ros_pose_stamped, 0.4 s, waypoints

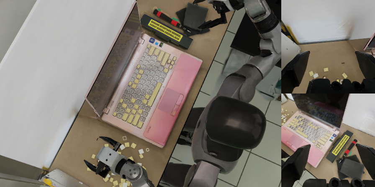R 172 -341 230, 68 41 -60, 49 -87 -4, 81. L 330 158 104, 90 -18 -41, -21 -98 -2, 81. Camera 139 246 1389, 9 -24 -97, -93 -36 0
right_pose: {position: {x: 0.1720, y: -0.3415, z: 0.2297}, orientation: {x: -0.868, y: -0.216, z: -0.427, w: 0.132}}
right_gripper: {position: 0.0814}
left_pose: {position: {x: 0.3304, y: 0.1583, z: 0.1036}, orientation: {x: 0.833, y: -0.093, z: 0.543, w: 0.049}}
left_gripper: {position: 0.0814}

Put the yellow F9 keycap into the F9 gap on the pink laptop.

left_pose: {position: {x: 0.3078, y: 0.1862, z: 0.0611}, orientation: {x: 0.894, y: -0.005, z: 0.448, w: 0.001}}
